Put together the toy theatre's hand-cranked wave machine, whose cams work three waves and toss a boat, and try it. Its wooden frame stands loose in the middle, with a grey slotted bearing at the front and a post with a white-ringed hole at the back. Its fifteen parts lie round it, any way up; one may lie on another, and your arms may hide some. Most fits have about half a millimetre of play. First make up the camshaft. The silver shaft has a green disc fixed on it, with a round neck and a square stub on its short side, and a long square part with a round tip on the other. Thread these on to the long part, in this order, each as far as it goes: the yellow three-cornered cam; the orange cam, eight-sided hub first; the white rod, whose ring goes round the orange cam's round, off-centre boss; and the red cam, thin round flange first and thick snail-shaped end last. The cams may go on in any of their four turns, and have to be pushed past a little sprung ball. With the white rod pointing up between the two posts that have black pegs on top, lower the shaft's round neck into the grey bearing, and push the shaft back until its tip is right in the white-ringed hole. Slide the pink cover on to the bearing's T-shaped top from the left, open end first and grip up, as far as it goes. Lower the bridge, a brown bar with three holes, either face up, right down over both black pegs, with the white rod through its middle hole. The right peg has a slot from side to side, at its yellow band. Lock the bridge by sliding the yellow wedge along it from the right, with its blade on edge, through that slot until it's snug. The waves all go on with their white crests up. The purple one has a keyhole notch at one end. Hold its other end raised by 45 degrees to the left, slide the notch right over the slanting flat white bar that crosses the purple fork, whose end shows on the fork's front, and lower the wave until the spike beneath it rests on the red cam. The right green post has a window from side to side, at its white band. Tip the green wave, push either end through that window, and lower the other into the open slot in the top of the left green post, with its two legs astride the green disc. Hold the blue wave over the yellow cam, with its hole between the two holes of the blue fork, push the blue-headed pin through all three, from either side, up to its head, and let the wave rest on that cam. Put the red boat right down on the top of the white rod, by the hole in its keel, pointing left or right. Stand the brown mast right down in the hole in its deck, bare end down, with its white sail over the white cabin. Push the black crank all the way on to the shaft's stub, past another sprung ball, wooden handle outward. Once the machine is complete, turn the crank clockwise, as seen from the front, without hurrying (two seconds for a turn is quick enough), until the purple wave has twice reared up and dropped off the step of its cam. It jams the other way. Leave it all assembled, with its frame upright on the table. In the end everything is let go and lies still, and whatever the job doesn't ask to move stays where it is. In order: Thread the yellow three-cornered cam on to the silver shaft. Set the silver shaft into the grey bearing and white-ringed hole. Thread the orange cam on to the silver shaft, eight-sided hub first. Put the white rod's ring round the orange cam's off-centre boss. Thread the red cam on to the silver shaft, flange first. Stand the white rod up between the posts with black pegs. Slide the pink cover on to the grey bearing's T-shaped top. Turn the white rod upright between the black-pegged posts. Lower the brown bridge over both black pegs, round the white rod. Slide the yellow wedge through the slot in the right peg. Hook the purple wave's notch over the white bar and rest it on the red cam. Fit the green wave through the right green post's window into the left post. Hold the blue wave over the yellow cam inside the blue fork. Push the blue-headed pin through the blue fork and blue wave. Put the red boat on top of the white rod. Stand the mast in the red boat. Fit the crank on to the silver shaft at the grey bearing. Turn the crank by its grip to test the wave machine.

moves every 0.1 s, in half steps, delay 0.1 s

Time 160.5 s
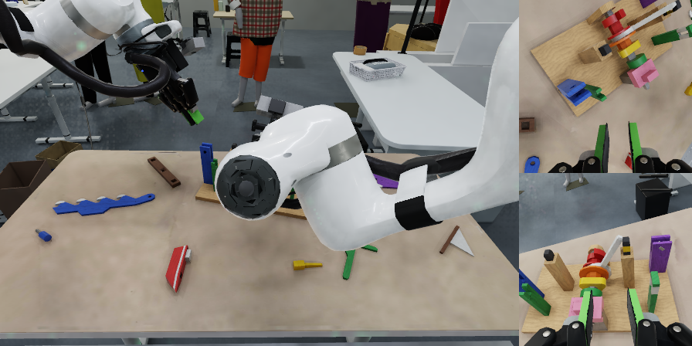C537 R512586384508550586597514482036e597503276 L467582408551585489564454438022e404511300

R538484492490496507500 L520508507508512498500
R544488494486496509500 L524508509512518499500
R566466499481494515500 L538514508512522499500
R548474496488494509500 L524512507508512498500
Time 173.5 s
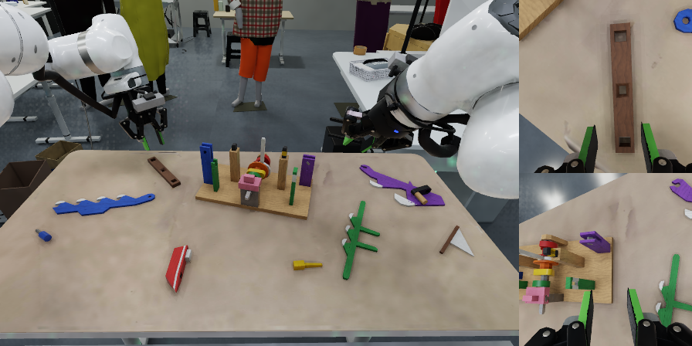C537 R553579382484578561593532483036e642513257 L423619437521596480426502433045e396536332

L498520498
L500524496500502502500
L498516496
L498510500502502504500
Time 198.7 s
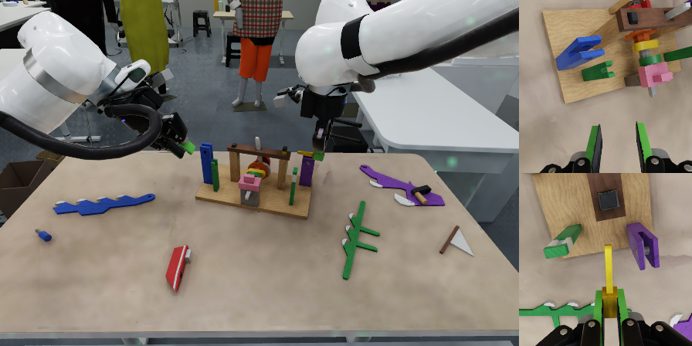C537 R541602403500600500534500594014e586509295 L460594394561578513577445467036e403504275

R493502512500490500490
R488504505
R488506509500498498490
R490506509500496498490
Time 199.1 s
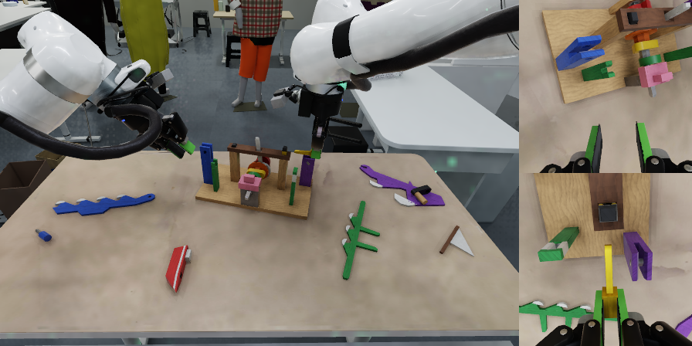C537 R539603406500600500526500597014e583510298 L460594394561578513577445467036e403504275

R490504507
R490504505500498500490
R494504506
R496500504
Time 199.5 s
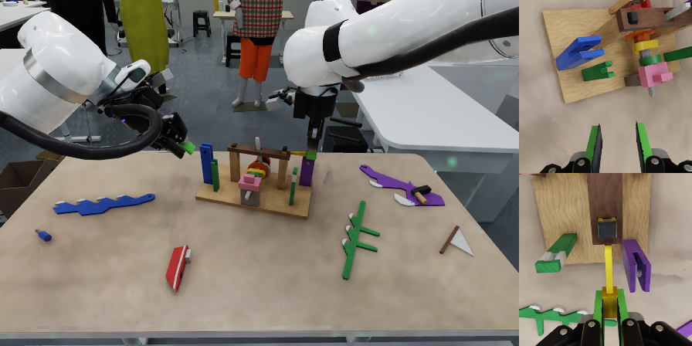C537 R536604407501600500524500597014e581511299 L460594394561578513577445467036e403504275

hold
hold
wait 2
R498498500502498502490
R494500502
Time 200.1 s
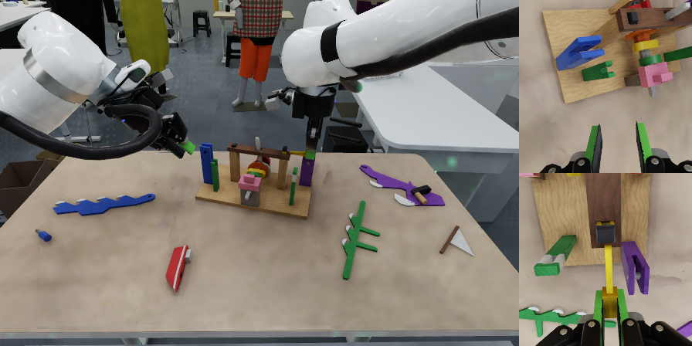C537 R536604407501600500524500597014e581512299 L460594394561578513577445467036e403504275

R488500501
R486502501
R486502505
R486502505
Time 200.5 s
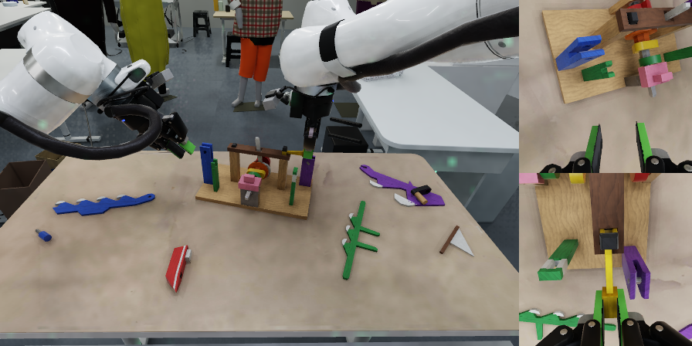C537 R534604407500600501523499597014e581512299 L460594394561578513577445467036e403504275

R484502505
R486500503
R486502503
R486500505
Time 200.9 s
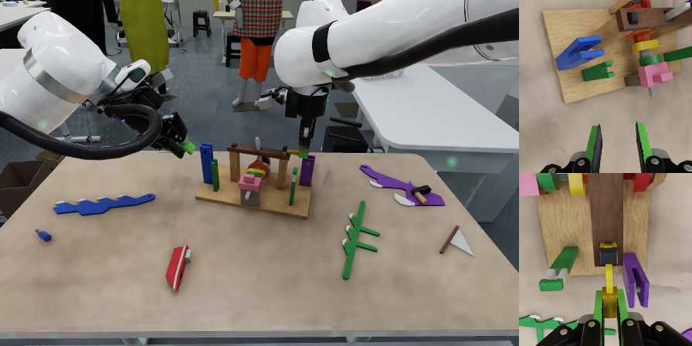C537 R531604408500600501523499597014e579513300 L460594394561578513577445467036e403504275

R490502503
R488500503
R488500503
R488500503
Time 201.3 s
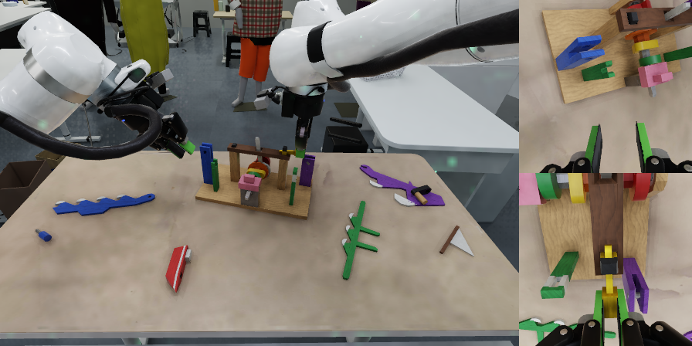C537 R529604408500600501523499597014e578514301 L460594394561578513577445467036e403504275

R486500503
R486500503
R488500503
R486500505
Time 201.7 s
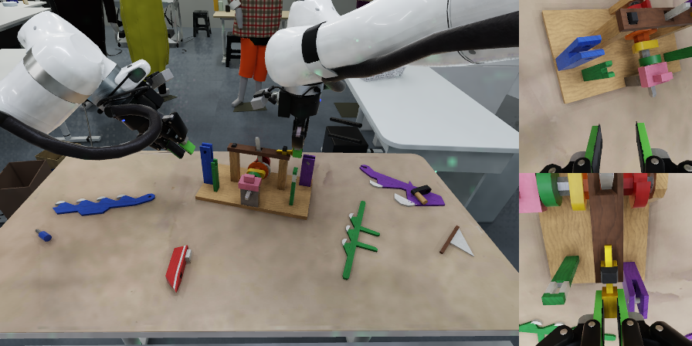C537 R528604409500600500523500597014e576514302 L460594394561578513577445467036e403504275

R482500505
R482500505
R500500500500500500490
hold
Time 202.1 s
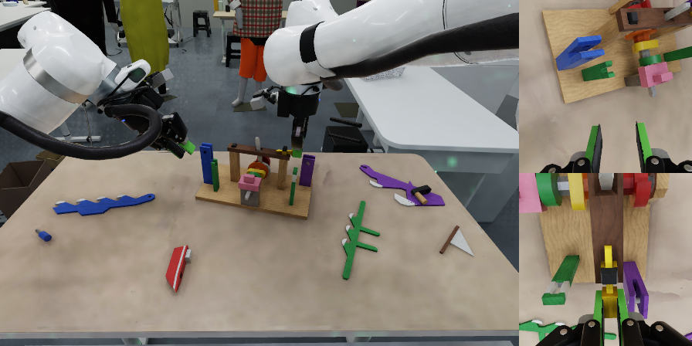C537 R528604409501600500523500597014e576515302 L460594394561578513577445467036e403504275

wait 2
R496500500
R492500502
R492500502
R492500502
R492500502
R492500502
R492500502
R492500502
R492500502
R494500502
R494500502500500500514
R494500502500500500510
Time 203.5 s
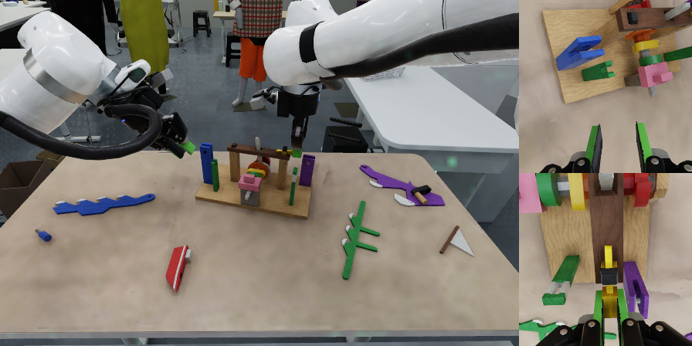C537 R528604409501600500523500597014e576515303 L460594394561578513577445467036e403504275

R494500502500500500510
hold
R504502502
hold
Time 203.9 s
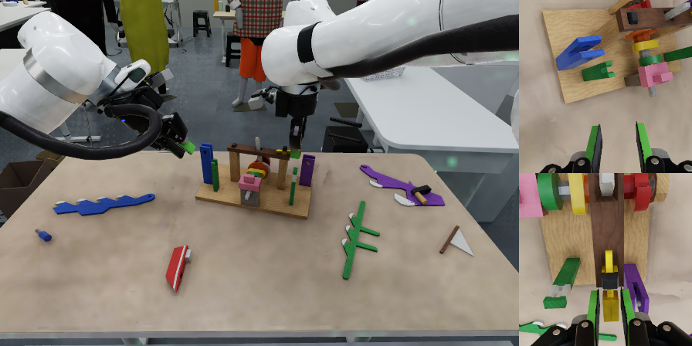C537 R527604409501600500523500597024e575515303 L460594394561578513577445467036e403504275

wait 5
R500470500
R500440500
R530446498502492500508
R562478497502484498508
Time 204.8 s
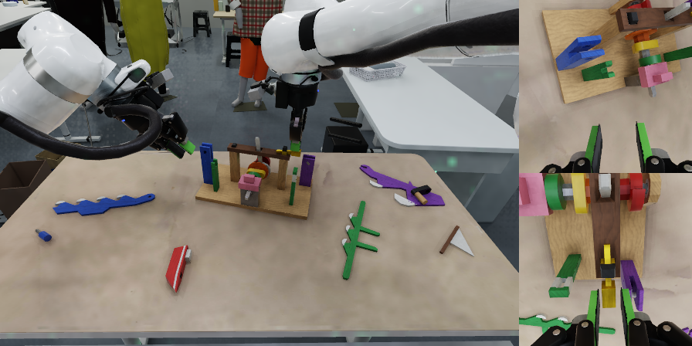C537 R527597409501600500522500598025e577514302 L460594394561578513577445467036e403504275

R576506498502484498506
R568510499504484498500
R564512497504482498500
R570522498504482498500
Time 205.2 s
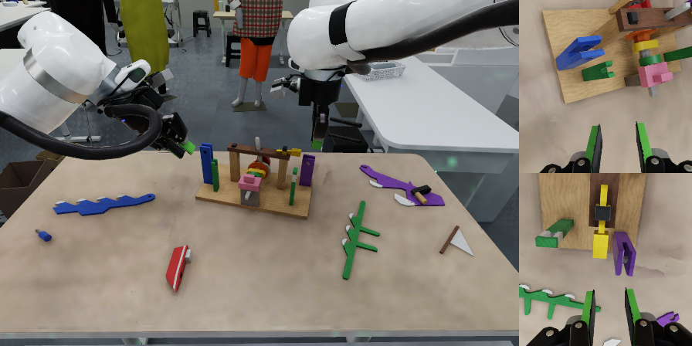C537 R543597409503600501508498600032e584511299 L460594394561578513577445467036e403504275

R548516498502488498500
R544512496502488498500
R552514497502484496500
R574522500504482498500
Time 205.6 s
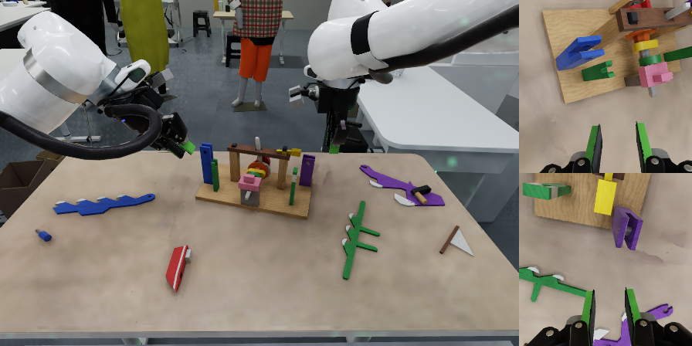C537 R554601409504600502497498600032e589509297 L460594394561578513577445467036e403504275

R550514499504488500500
R544512496502488498500
R552514497502482496500
R572520500502482498500
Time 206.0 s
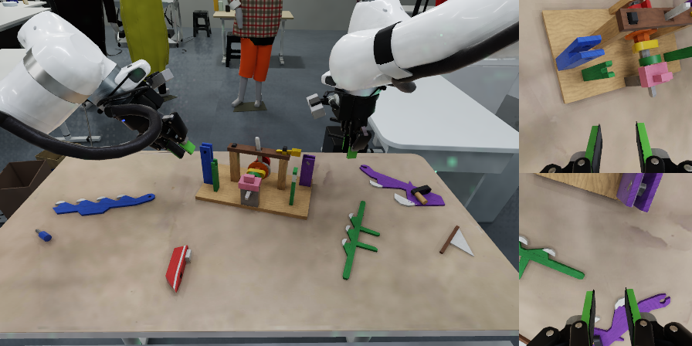C537 R564603409505600504488497599032e593507295 L460594394561578513577445467036e403504275

R550512499502488500500
R544512496502488498500
R550516499502484496500
R572522498504482496500
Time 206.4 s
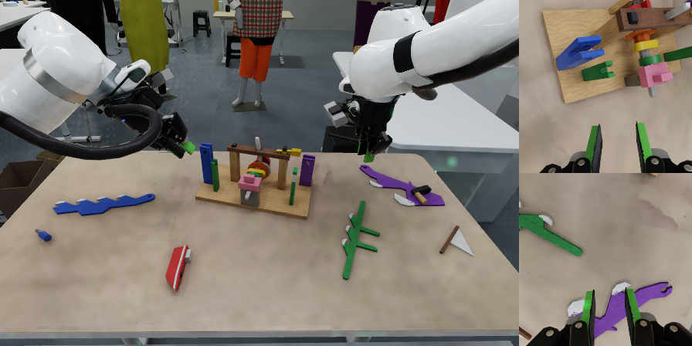C537 R575607409506600505478497597032e596506293 L460594394561578513577445467036e403504275

R550512499504488498500
R542512496
R552516497
R574522500
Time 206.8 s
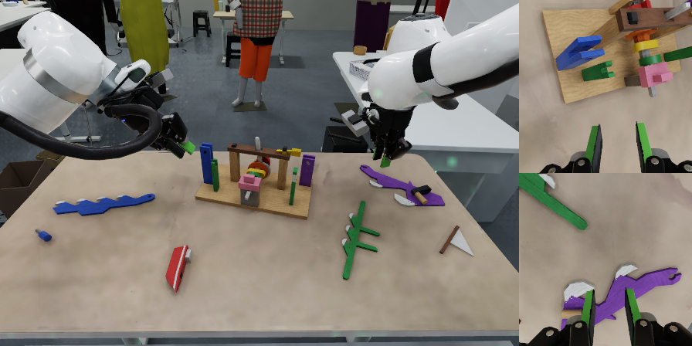C537 R589610409507600506471496596032e600506292 L460594394561578513577445467036e403504275

R546514498
R538512498
R550514499
R574520498
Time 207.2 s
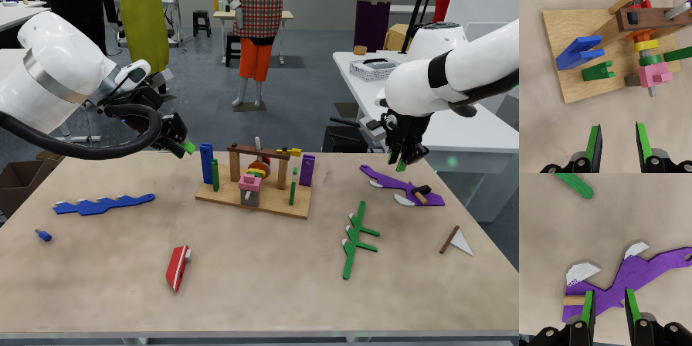C537 R598613409507600507471496596032e601506292 L460594394561578513577445467036e403504275

R546516500
R536516500
R544516502
R556518501
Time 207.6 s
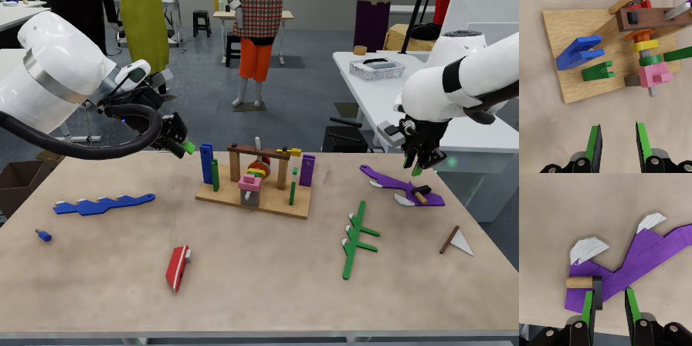C537 R611617409507599507471496596032e603506293 L460594394561578513577445467036e403504275

R540512500
R520510499
R516514501
R510520501
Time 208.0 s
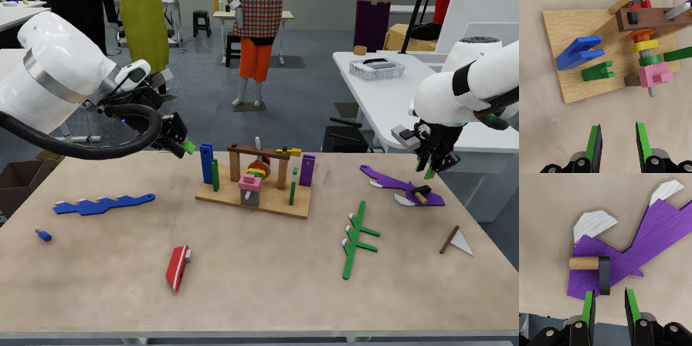C537 R618619408507600507471496596032e603506294 L460594394561578513577445467036e403504275

R506520502
R506518502
R508514502
R508514500
